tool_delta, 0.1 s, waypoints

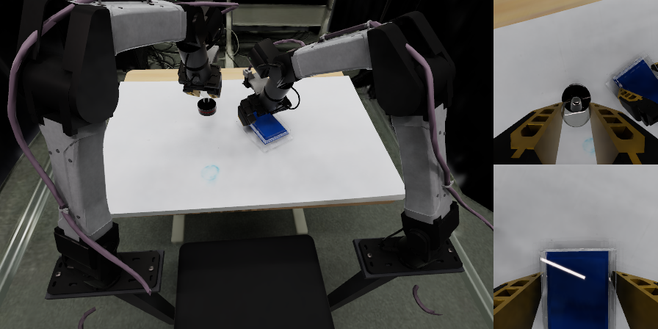R 53 548 589, -21 91 35, 86 0 52, 86. L -98 463 577, 4 94 34, 99 1 -13, 32. Camera 579, 2 80 59, 100 -3 0

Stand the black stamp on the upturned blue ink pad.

R491493505500498498488 L502502499499501500487
